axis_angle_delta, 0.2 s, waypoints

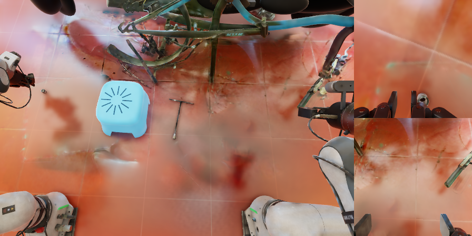R 347 -530 383, 47 0 -88, 1 -100 0, 89. L 591 690 76, 19 7 -98, 34 -94 0, 22. Camera 85 -87 1034, 33 1 -94, 2 -100 -1

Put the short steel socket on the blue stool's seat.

left position: -1.4 -3.3 0.1; rotation: 0.13 -0.31 -0.94 2.1; gripper: 4.0
